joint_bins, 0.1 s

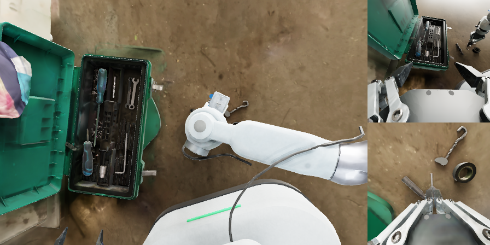R joints -47 65 -33 91 118 12 75, 272 -72 49, -1 0 -100, -72 -69 1, 3. L joints 154 -67 -62 -124 -26 -11 23, 127 332 294, 72 -26 -64, -34 -94 0, 101. Camera 284 -100 849, 4 14 -99, -34 -93 -15

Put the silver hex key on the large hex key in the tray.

130 127 128 139 129 127 134 0 128 128 128 128 128 128 128 255
